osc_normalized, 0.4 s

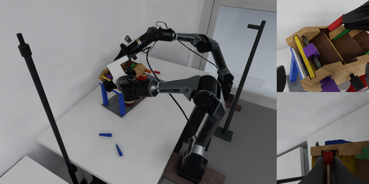R 492 75 274, 62 54 -57, -12 -65 -75, 9. L 416 199 272, 69 -62 -37, -54 -78 30, 88. Camera -27 787 775, 38 -68 -63, -87 -49 0

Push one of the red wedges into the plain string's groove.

[0.003, 0.038, -0.031, -0.013, 0.008, 0.007, 1.00, 0.000, 0.000, 0.000, 0.000, 0.000, 0.000, -0.99]
